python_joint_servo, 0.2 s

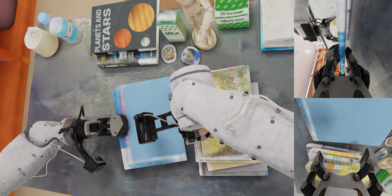R joints -22 -58 5 -94 -35 -41 60, 341 -22 69, -10 34 -94, 96 28 0, 120. L joints 70 -43 -39 -73 138 35 55, 318 144 71, 15 -98 -16, -2 15 -99, 15. Camera 300 -203 754, 13 38 -91, 6 -92 -38
right.servo_j([-0.391, -1.017, 0.080, -1.649, -0.605, -0.711, 1.052])
right.gripper.move(0.120)
left.servo_j([1.218, -0.745, -0.679, -1.277, 2.409, 0.604, 0.955])
left.gripper.move(0.015)

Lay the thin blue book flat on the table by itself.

right.servo_j([-0.350, -1.010, 0.095, -1.708, -0.528, -0.682, 1.116])
left.servo_j([1.215, -0.727, -0.673, -1.274, 2.446, 0.576, 0.939])
left.gripper.move(0.000)
